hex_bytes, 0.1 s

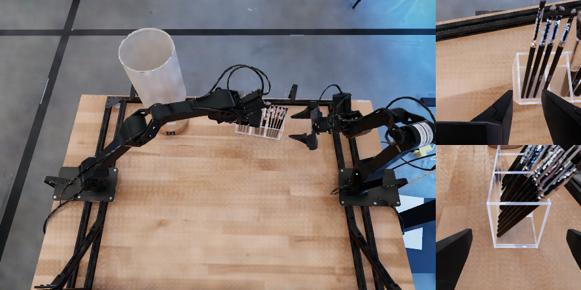R 281 959 528, -89 43 18, 19 0 98, 79. L 70 908 544, 18 87 46, 97 -8 -24, 24. Camera 1029, 0 90 43, 100 0 0

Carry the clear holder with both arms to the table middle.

8037F88938008008000047F47F686F8078007F7B5B
